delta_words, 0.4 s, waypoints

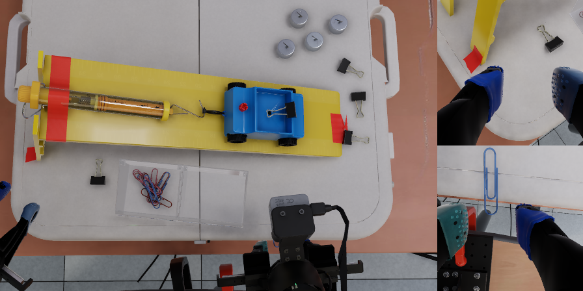R 65 617 -37, -4 94 35, 99 1 10, 32. L -252 544 20, 42 68 61, 82 0 -57, 37. Camera 638, -2 99 16, 100 2 0

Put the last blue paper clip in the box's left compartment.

R down 9 near 1 ccw 1 close 11 L right 0
